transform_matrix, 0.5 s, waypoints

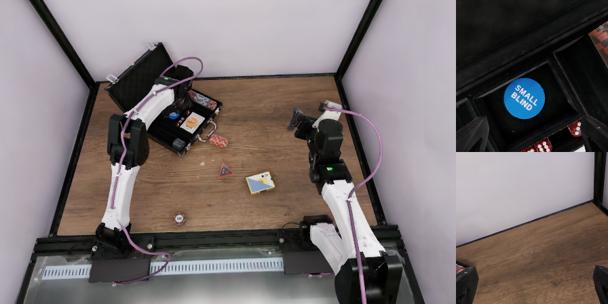R 330 -310 260, 97 -7 -25, -14 -95 -29, 89. L 538 157 71, 43 22 -87, 46 -89 1, 71. Camera -162 -44 923, 49 -1 -87, -4 -100 -1
right matrix: 0.221 -0.140 0.965 0.330 -0.315 -0.947 -0.066 -0.310 0.923 -0.289 -0.253 0.260; gripper: 0.089
left matrix: 0.773 0.463 0.433 0.538 0.407 -0.887 0.219 0.157 0.486 0.007 -0.874 0.071; gripper: 0.071

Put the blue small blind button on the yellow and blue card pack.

right matrix: 0.220 -0.140 0.965 0.331 -0.315 -0.947 -0.066 -0.310 0.923 -0.289 -0.253 0.261
left matrix: 0.696 0.577 0.428 0.544 0.486 -0.817 0.310 0.168 0.528 -0.008 -0.849 0.068; gripper: 0.070
